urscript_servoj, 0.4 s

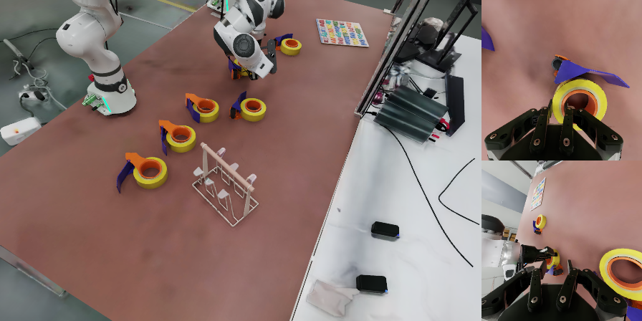R joints 7 18 16 -123 61 132 -54, 486 -161 174, -11 73 -68, 45 -57 -69, 52. L joints -36 42 -20 -102 18 141 59, 396 -2 37, -2 -3 -100, -85 53 0, 28. Camera 851 -1134 873, -22 55 -80, 89 45 6
servoj([0.1248, 0.3102, 0.2775, -2.1399, 1.0722, 2.3012, -0.9366]) # right
rq_move(106) # right
servoj([-0.6262, 0.7291, -0.3454, -1.7760, 0.3100, 2.4685, 1.0235]) # left
rq_move(176) # left

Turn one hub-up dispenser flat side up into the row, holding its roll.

servoj([0.0121, 0.3472, 0.3514, -2.2881, 1.6344, 1.9911, -0.6127]) # right
rq_move(75) # right
servoj([-0.5202, 0.5112, -0.3935, -1.8683, 0.1939, 2.3320, 1.0003]) # left
rq_move(254) # left
